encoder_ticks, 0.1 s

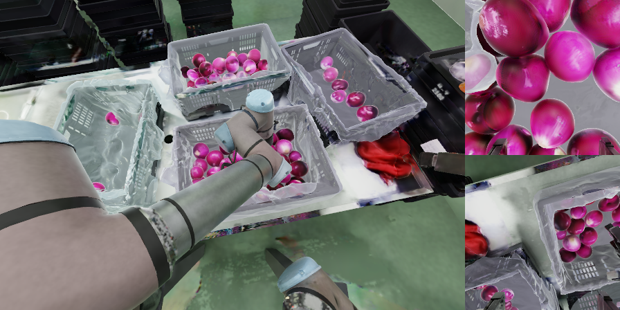R joints 45 -126 111 -93 -70 -41, 374 -365 558, 47 3 -88, 1 100 4, 87. L joints 45 -55 92 -128 -104 17, 513 -114 165, -17 -19 -97, 85 46 -24, 88. Camera 256 -14 835, 36 5 -93, 7 -100 -3
2556,615,3308,985,1256,1587,87,2560,1428,3096,593,860,2236,88

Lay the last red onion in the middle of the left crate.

2556,615,3308,985,1256,1587,88,2546,1459,3124,517,869,2225,88
